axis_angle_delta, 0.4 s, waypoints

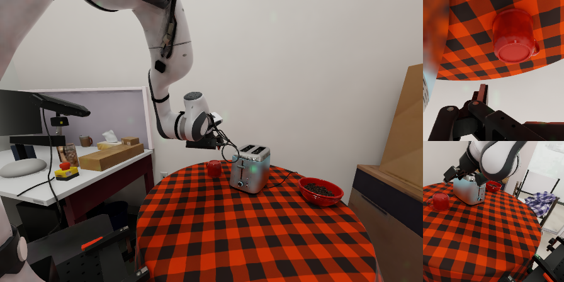R 665 230 188, 56 31 -77, -49 87 0, 90. Camera 139 -330 422, 67 70 -25, 72 -69 -1

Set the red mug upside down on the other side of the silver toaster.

done
